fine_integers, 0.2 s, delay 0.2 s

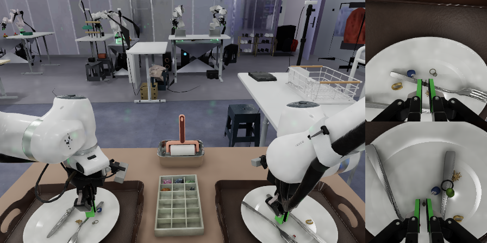R 389 -278 28, 0 1 -100, 44 -90 -1, 14. L 400 275 41, -6 1 -100, -99 -9 6, 14. Camera -99 -4 572, 90 1 -44, 1 -100 -1
38874,-27800,2772,-30536,-6990,-20,1407,40006,27497,4092,22938,-20963,-751,1413

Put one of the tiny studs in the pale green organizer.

38937,-27961,1969,-30600,-6983,-27,1354,40067,27584,3324,22996,-20985,-777,1355
